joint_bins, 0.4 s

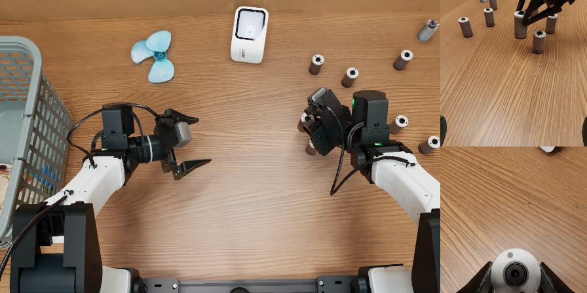R joints 4 89 42 0 -27 -27, 374 -153 99, 57 48 -66, 65 -76 1, 30. L joints 0 93 42 -3 64 54, 319 97 132, 25 -90 -36, -97 -26 -2, 94. Camera 33 29 902, 33 3 -94, -1 -100 -4

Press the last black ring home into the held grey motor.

106 136 136 133 138 140 50 142 118 117 131 128 126 255
